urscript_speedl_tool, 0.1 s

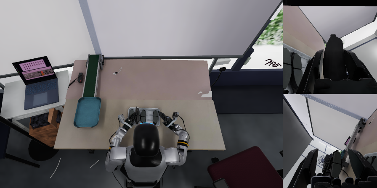R 115 1033 496, -67 -38 63, -2 86 50, 55. L -43 1052 502, 54 -12 83, 34 -88 -34, 37. Camera 1189, 0 85 53, 100 1 0

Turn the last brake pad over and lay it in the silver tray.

speedl(in_tool([-0.071, 0.009, 0.040, 0.00, 0.00, 0.00]), a=5) # right
rq_move(81) # right
speedl(in_tool([-0.024, 0.021, 0.062, -0.39, 0.04, -0.26]), a=5) # left
rq_move(181) # left
